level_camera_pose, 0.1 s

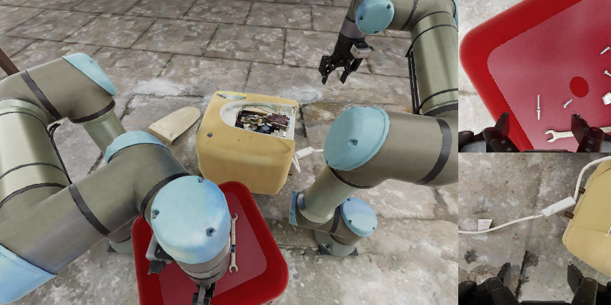R 387 489 717, 0 100 -1, -99 0 -15, 70. L -40 513 83, 0 100 0, 13 0 99, 76. Camera 888, -1 79 61, 100 1 0
R597622429500600499401500485070 L490628271500600500513500599076

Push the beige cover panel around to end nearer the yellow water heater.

L490628271500600500513500599088
